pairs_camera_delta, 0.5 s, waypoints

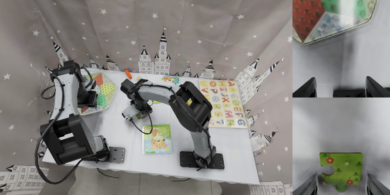R -24 80 880, 1 47 89, -60 -71 38, 54. L -266 40 767, 0 48 88, 100 5 -3, 55. Camera 827, 0 -47 -88

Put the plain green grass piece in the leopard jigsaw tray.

R: position x=+0 y=+1 z=+0 rotation rx=-0.1 ry=+0.1 rz=+0.1 grip=-18 | L: position x=+0 y=+0 z=+0 rotation rx=-0.1 ry=+0.0 rz=+0.0 grip=-1
